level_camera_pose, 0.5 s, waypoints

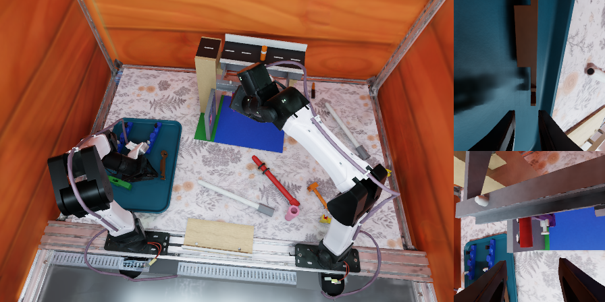R 51 659 515, -29 73 62, 86 48 -16, 43. L -244 896 375, 63 78 1, 78 -63 4, 21. Camera 940, 1 88 47, 100 -2 0
R513665379471573562586548484043 L439724344563578501578437504021

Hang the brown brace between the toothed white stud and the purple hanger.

R513665379471573562586548484044 L443728346564577503577436504021
